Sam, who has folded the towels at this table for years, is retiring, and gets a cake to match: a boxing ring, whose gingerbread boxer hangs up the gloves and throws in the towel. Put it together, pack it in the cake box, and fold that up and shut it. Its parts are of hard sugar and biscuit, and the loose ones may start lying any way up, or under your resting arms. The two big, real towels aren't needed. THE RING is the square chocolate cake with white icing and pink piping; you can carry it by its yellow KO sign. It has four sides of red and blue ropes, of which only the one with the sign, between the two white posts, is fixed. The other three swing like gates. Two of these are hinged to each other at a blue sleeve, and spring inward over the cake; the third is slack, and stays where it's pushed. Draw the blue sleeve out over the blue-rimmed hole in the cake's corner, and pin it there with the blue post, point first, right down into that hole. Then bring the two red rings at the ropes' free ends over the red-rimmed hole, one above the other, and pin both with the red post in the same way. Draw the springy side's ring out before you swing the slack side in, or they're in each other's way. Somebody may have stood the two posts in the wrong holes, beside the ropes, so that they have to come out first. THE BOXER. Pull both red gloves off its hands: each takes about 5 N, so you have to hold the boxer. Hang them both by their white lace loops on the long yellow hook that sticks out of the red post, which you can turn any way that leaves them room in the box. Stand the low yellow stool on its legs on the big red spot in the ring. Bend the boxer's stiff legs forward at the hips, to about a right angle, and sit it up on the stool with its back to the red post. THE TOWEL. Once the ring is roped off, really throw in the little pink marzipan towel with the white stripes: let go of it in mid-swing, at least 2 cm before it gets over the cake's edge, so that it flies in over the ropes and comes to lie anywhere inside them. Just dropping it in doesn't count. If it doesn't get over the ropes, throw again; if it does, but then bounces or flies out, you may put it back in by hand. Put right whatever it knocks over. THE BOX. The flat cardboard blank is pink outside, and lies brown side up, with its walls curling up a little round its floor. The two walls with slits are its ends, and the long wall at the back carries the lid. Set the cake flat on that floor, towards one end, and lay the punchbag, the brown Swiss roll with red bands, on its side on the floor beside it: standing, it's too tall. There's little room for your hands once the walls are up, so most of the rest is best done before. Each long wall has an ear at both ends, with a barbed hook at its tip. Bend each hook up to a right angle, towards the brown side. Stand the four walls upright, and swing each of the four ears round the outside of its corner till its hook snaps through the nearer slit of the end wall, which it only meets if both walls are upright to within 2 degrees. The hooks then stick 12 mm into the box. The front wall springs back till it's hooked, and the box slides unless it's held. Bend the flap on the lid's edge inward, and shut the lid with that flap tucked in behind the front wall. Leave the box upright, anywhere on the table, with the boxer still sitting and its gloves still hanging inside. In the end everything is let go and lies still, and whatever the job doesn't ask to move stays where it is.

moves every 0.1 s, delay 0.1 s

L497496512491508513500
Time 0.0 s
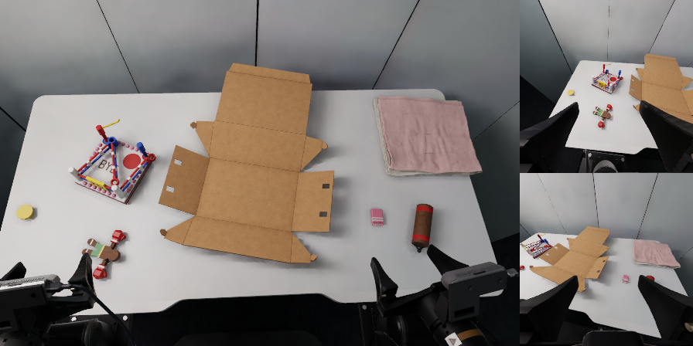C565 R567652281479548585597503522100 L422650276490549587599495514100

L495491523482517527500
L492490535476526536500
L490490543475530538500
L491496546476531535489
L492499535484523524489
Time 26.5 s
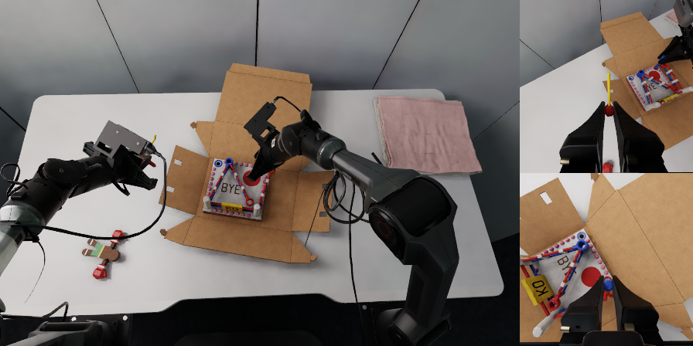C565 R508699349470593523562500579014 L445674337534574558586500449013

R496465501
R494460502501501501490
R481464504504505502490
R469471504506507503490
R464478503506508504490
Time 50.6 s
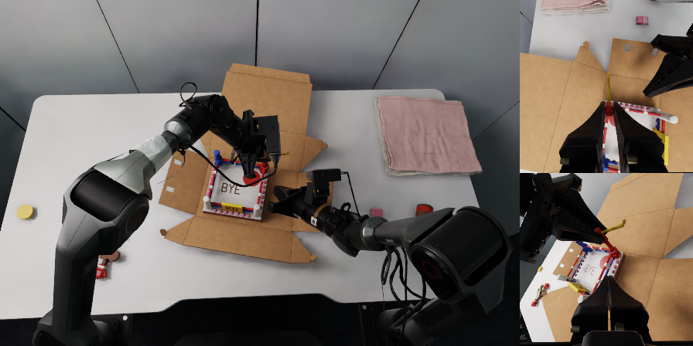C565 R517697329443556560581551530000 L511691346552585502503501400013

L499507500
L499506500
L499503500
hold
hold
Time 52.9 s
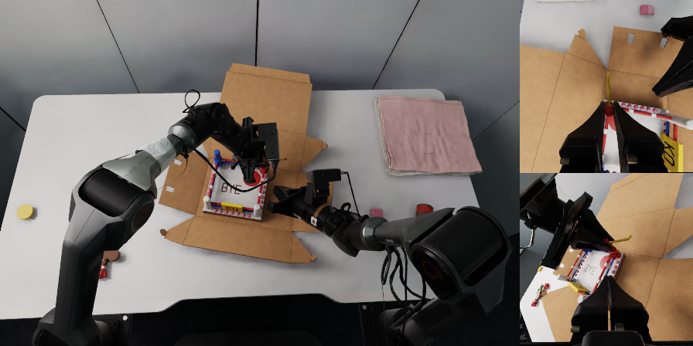C565 R517697329443556560581551530000 L511698347552586501503500400013

L501498499
L501498499
L501498499
L501498499
L500498499
L501498499
L501498499
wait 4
R520490496500500499500
R540481493501501497500
R558480496503503485514 L500499499500506500490
R564484500504504473505 L500499499500510500490
R572495504499506467507 L500499500501514500490
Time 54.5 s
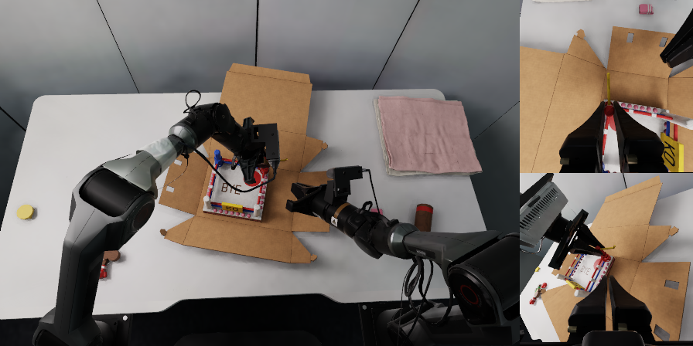C565 R533689328451559564587540530007 L512698346552586500499500400013

R578503506494509466505 L499500501500514500490
R589509504486513470519 L497500502500514500490
R596512501481515472515 L495501503500514500490
R589513493478515479516 L494501503500514500490
R577512487478513485509 L494501503499514500490
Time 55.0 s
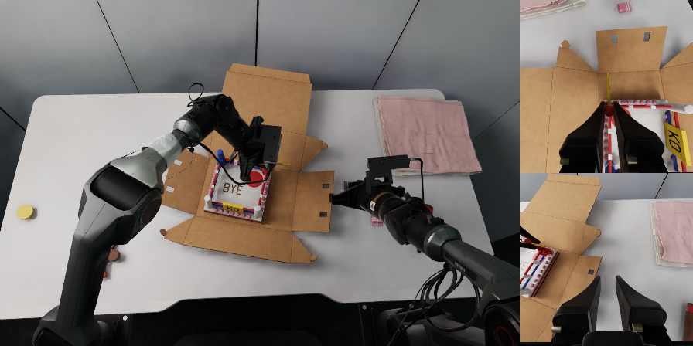C565 R570693330494582556600501510030 L513698345551586489477501403013

R566512481477512492514 L494501503499509501490
R562513478476512495510 L494502504499504501490
R559514472474511499515 L495502504499500500516
R556513468473512502510 L495502504499499500516
R552514463471511508516 L494502504499499500511
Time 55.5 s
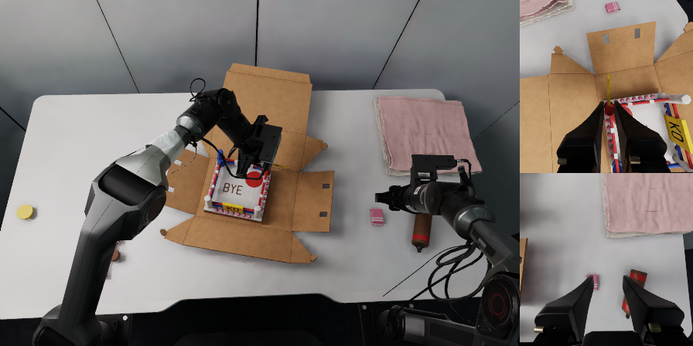C565 R597698321509596526599493492053 L513697345549586485469501405027

R548514459470511512512 L495502504
R530510471479506510506 L490491506504500496500
R511505485489503507500 L485481508509499492500
R500502496496500504500 L474474509510494492500
L468470511510489494500
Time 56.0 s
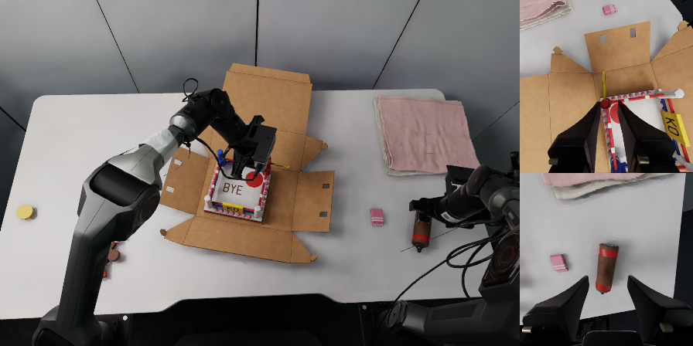C565 R610701311502600501599498484064 L508694345553584488469507405028

L453477507502477502500
L440485503495468508500
L430492501491461511500
L425497501491458512500
L424499501492456512500
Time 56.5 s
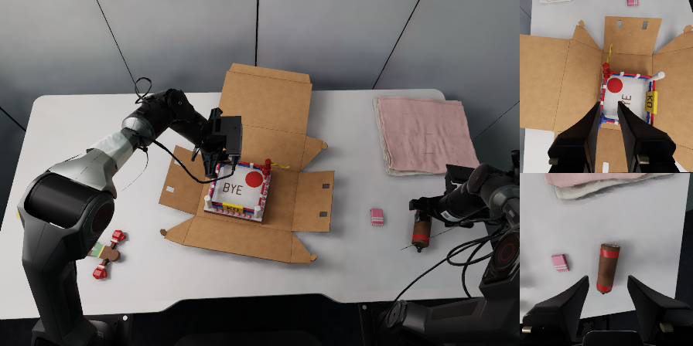C565 R610701311500600500599500484064 L486687344547588504508500400028

L424500502493456511500
L424500501495456509507
L424500501496455508507
L424500500498455507506
L424500499499455507500
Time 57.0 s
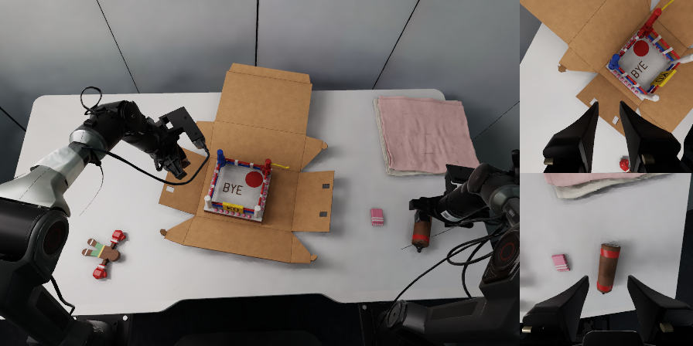C565 R610701311500600500599500484064 L456687343528595517564495423036

L424501497500455506505
L425501496501455505500
L425502494502455504500
L425503493503455504500
L425504490504456504506
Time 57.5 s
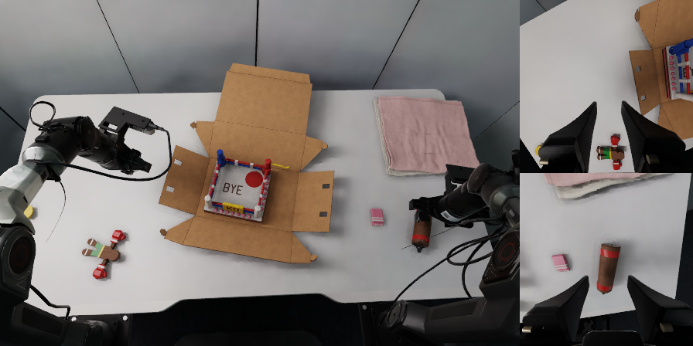C565 R610701311500600500599500484064 L426689339507596526597500476040

L426504488505456503506
L427505485505457503505
L428506483506457502500
L429508480506457502505
L430510478506457502500
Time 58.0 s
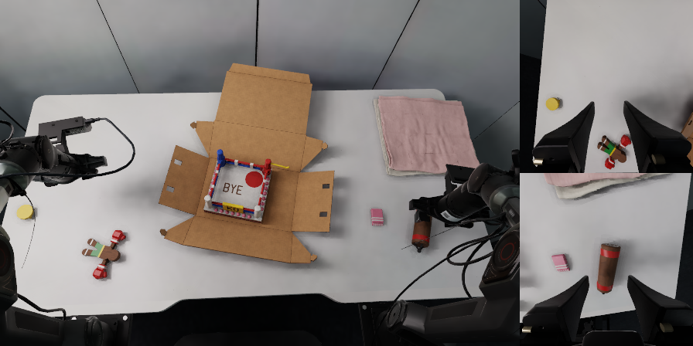C565 R610701311500600500599500484064 L397692332487595527593503537049

L433513475506458502505
L435517472506458501500
L439525468504459500500
L443530465503460499500
L463522475502474499500
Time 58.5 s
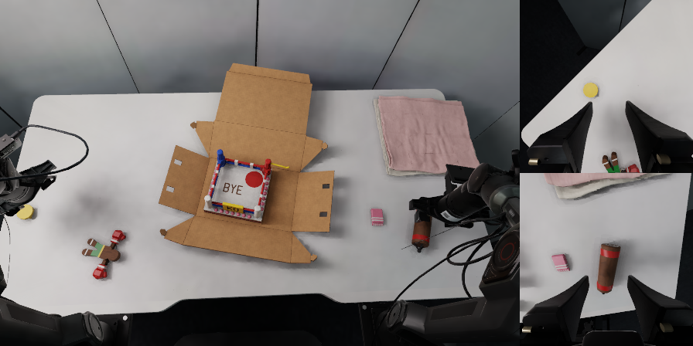C565 R610701311500600500599500484064 L371699320471594519555500584054

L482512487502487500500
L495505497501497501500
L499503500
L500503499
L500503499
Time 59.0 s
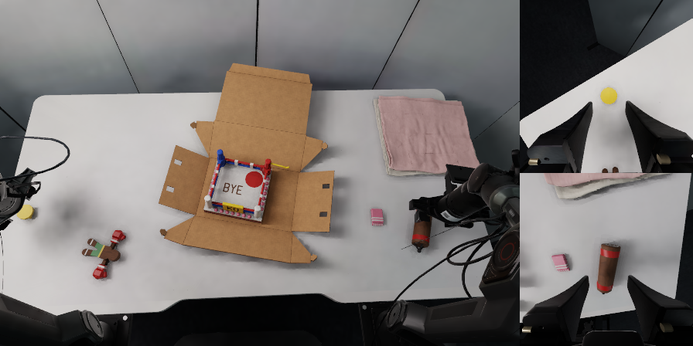C565 R610701311500600500599500484064 L366701317469594516544500590054

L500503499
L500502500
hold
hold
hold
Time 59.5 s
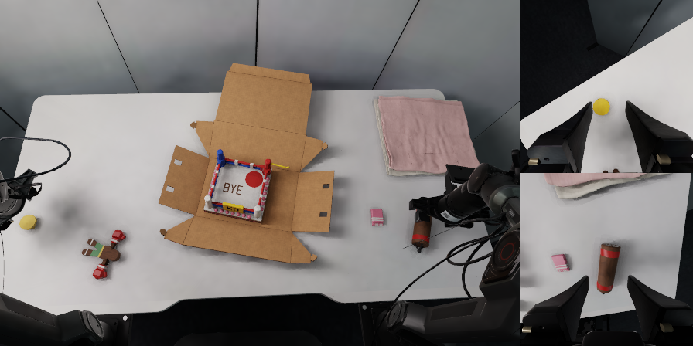C565 R610701311500600500599500484064 L366702317469594516545500589054

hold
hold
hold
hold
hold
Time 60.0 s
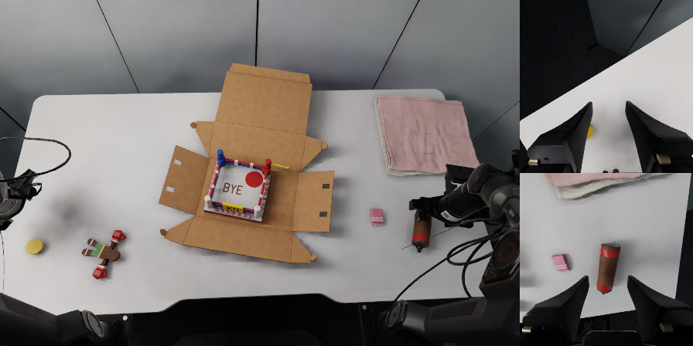C565 R610701311500600500599500484064 L366702317469594516545500589054

hold
R500508500500506500500 L513501480500485498500
R499517499500511500500 L525502460500470497500
R499524498500513500500 L531500444500459498500
R498527497500512500500 L529497438500455501500
